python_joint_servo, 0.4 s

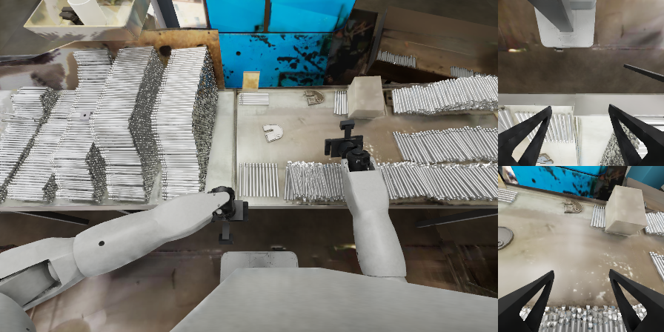R joints 6 -9 -1 97 1 -40 0, 592 -308 120, 77 -11 -63, 0 -98 17, 89. L joints 20 51 -69 -118 -60 -24 76, 298 133 89, 0 -1 -100, 0 100 -1, 89. Torso joints -67. Base. Head 0 66. Camera 162 59 840, 40 0 -91, 0 -100 -1
right.servo_j([0.107, -0.163, -0.016, 1.690, 0.015, -0.706, 0.000])
right.gripper.move(0.089)
left.servo_j([0.351, 0.886, -1.201, -2.056, -1.042, -0.425, 1.324])
left.gripper.move(0.089)
torso.move(-0.067)
base.move(0.000, 0.000, 0.000)
head.move(0.000, 1.151)

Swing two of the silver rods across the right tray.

base.move(0.019, -0.004, 0.001)
